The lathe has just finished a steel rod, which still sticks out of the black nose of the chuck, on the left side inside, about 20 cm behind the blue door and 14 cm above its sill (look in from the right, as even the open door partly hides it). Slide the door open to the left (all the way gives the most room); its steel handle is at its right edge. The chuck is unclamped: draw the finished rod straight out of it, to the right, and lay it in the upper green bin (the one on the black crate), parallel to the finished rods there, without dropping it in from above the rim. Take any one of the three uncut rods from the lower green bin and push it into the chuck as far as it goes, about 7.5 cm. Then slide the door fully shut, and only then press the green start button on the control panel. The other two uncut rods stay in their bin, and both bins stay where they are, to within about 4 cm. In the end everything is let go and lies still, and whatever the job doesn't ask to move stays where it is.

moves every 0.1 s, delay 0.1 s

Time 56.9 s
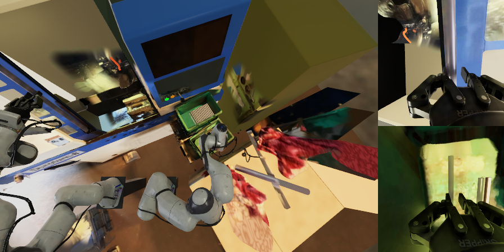C573 R544799301493599488450507586025e519679206 L317645333492534594400499491038e338649164

R497499510504499504500
R500499509503499503500
R501499508502500502500
R502499507
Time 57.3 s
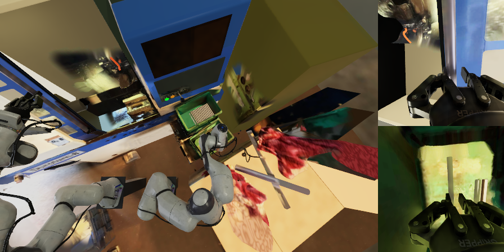C573 R543799302490599490449504586025e520680205 L317645333492534594400499491038e338649164

R502499507
R502499507
R502499507
R502499507
R503499507
R504499506
R504499505
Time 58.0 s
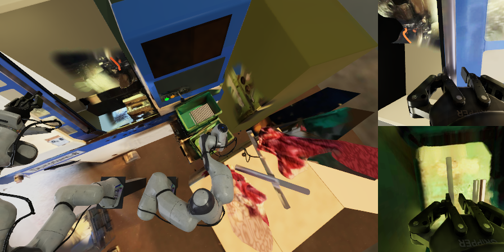C573 R542799302489599491449503586025e520681205 L317645333492534594400499491038e338649164

R504499504
R505499504
R505499504
R505499504
R505499504
R505499504
R504499504
R504499503
R502499502
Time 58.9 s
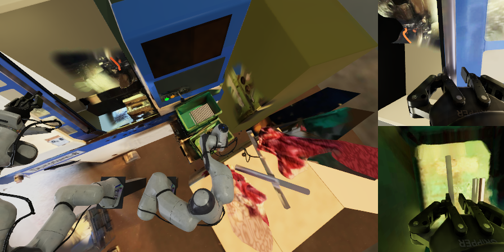C573 R543799303488599492450502586025e520681205 L317645333492534594400499491038e338649164

R502499501
hold
hold
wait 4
R501499498
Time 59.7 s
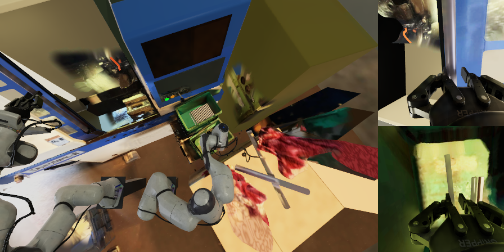C573 R543799304488599492449501586025e521682205 L317645333492534594400499491038e338649164

R501499498
R501499497
R501499497
R501499497499500500474
R501499497499500500474
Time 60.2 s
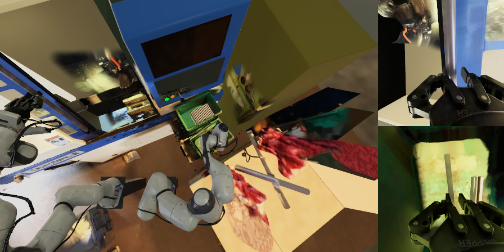C573 R543799304489599492449501586024e521682206 L317645333492534594400499491038e338649164

R501499497499500500476
R500500497499500500488
R500500497499499500488
R500499498499499500488
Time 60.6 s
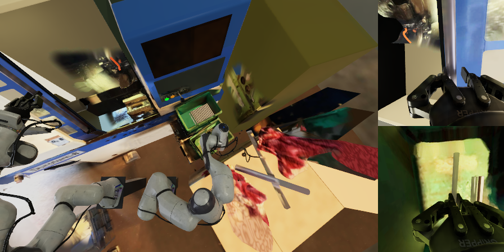C573 R543799304488599492449501586012e521682206 L317645333492534594400499491038e338649164

R500498498
R500496498
R499491499499501500490
R499485500499503500490
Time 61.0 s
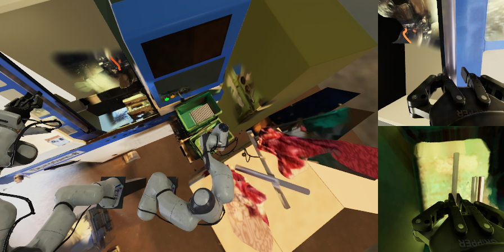C573 R543799304488599492449501586012e521682206 L317645333492534594400499491038e338649164

R498472502500504501490
R497460502500506501490
R497445501501507501490
R498434498502508500490
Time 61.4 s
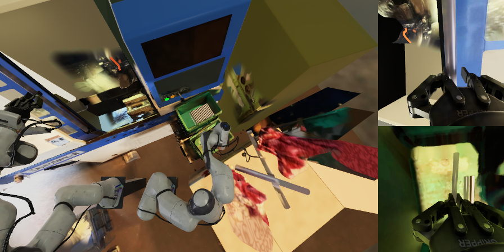C573 R542791307484599494452497588012e519680204 L317645333492534594400499491038e338649164

R498425494503507500490
R498420491504506499490
R490425486503503499490
R482432481502501499490
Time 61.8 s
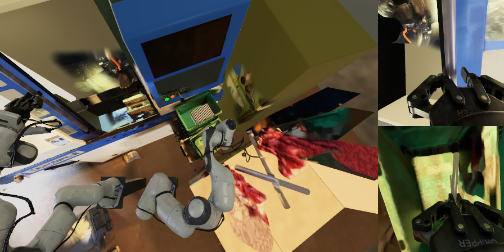C573 R541768310480598502458489590012e515674198 L317645333492534594400499491038e338649164

R468448473499497500490
R457460467497495500490
R452476465494494500490
R452486464493494499490
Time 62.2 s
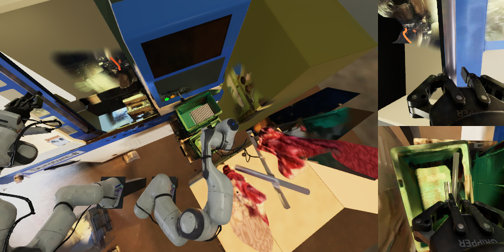C573 R533753305477597503456487589012e510669191 L317645333492534594400499491038e338649164

R454493465492493499490
R466498471493495498490
R466499474493496498490
R464498475494496498490
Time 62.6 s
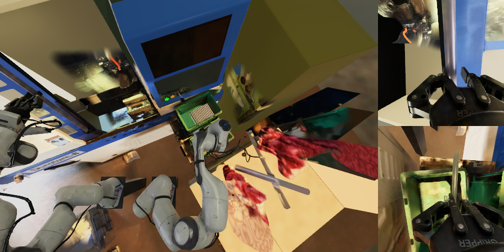C573 R520749299475597497449489585012e506666185 L317645333492534594400499491038e338649164

R459497474493496498490
R469498478494497497490
R467501483495499497490
R463503487495500498490
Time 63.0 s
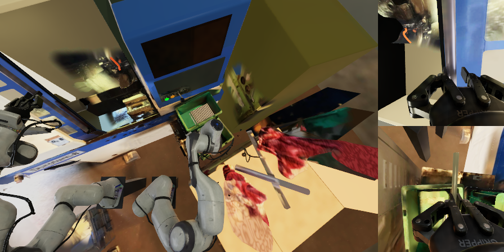C573 R510747294475596492443492582012e503665183 L317645333492534594400499491038e338649164

R457504490495500498490
R453506495496501498490
R453508500497502498490
R453509505498502498490
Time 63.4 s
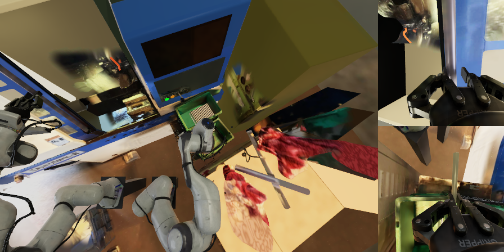C573 R496747293474596488441494580012e502664183 L317645333492534594400499491038e338649164

R465509505498503498490
R464509508499503497490
R462509510499504497490
R457510512499504498490
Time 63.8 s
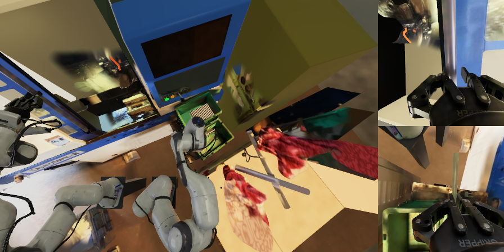C573 R484749295473596488440494580012e503663185 L317645333492534594400499491038e338649164

R465509509499503497490
R465511510499503497490
R464511511499503497490
R459512512499504497490
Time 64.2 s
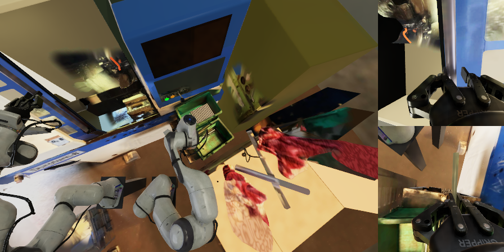C573 R472750299472595488440492579012e505663190 L317645333492534594400499491038e338649164

R468511509498504496490
R467513510498504496490
R466513511498503496490
R461514513499503496490
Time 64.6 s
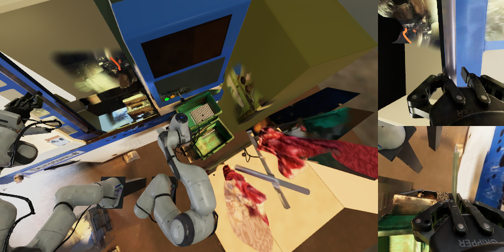C573 R462751302471595488440491579012e505662195 L317645333492534594400499491038e338649164

R469514510498503496490
R468515510498504496490
R467515511498504496490
R462516513499504496490
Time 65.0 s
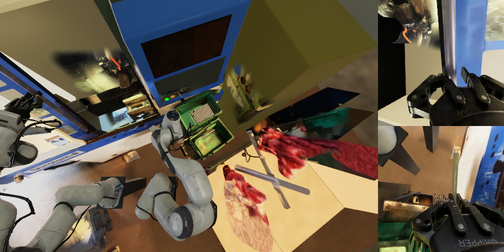C573 R449753306471595488440491579012e505660203 L317645333492534594400499491038e338649164

R470514511499504496490
R469515511499504496490
R468515512499504496490
R464515514499504496490
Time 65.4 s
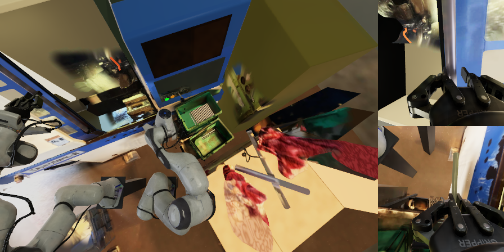C573 R439755309470595488440491579012e503658211 L317645333492534594400499491038e338649164

R472514512499503496490
R471512515500503495490
R471510520500504495490
R467509524501505495490
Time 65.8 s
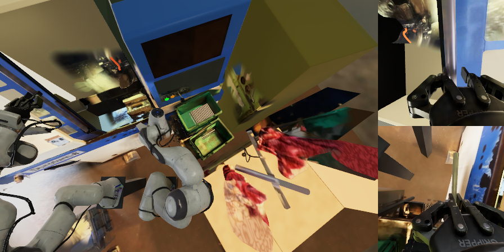C573 R427758311469594487439491579012e501656219 L317645333492534594400499491038e338649164

R477508520501505495490
R477505524501505495490
R478501528502506495490
R474499533503506496490
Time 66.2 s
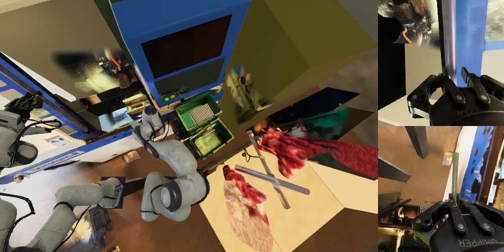C573 R416759315469594488440490579012e496654228 L317645333492534594400499491038e338649164

R474495538504507496490
R475492541505507496490
R477489544505508496490
R486492535505507495490
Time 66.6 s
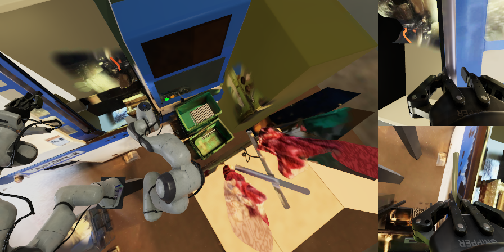C573 R405756326466594492443486581012e490653237 L317645333492534594400499491038e338649164

R487491535505508495490e467486514
R487489537505508496490
R484487541506509496490
R488489535505508496490
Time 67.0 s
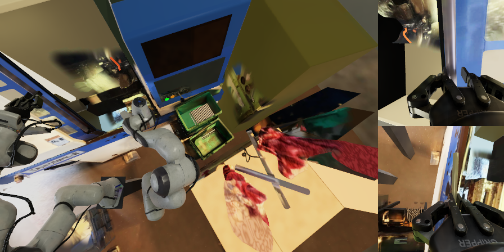C573 R399753335465594497446483582012e485652243 L317645333492534594400499491038e338649164

R486488536505508496490
R485487537506508496490
R483485542506509497490
R488487535505508497490
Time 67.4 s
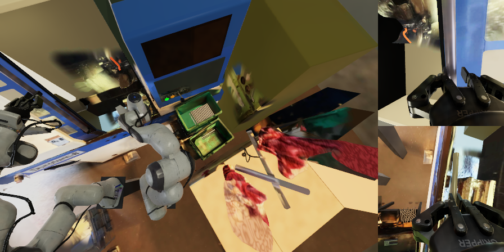C573 R392749344465594502449479584012e480652249 L317645333492534594400499491038e338649164

R487486536505508497490
R486484537506509497490
R484482541507509497490
R488485534506508497490
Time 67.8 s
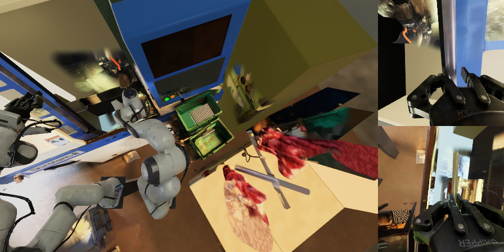C573 R386746352464593507453476585012e475653254 L317645333492534594400499491038e338649164

R486485535506508497490
R484485536507508497490
R481484540508509497490
R487487532507507497490
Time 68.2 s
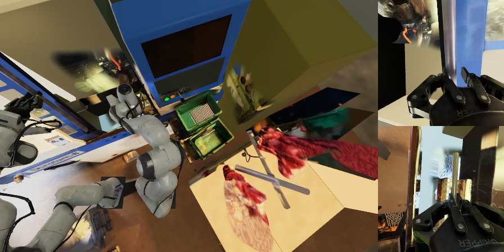C573 R379742361463592512457472586012e470654258 L317645333492534594400499491038e338649164

R483488530509507497490
R479490530510507498490
R473491532511507498490
R466493530512507499490
